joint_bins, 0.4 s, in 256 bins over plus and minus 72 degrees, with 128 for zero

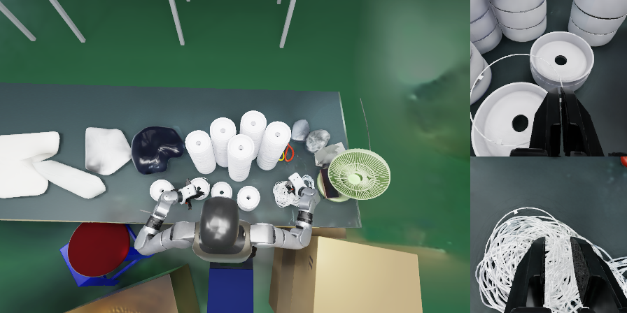R joints -2 -53 -17 7 9 32 64, 244 -308 51, 48 36 -80, 58 -81 -2, 21. L joints 14 58 7 -34 -28 23 -56, 182 110 99, 25 -79 -56, -95 -32 3, 1. Camera -19 -33 1155, 35 -1 -94, 2 -100 1

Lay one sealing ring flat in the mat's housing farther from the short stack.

128 128 128 127 128 128 128 65 128 128 128 128 128 129 128 0
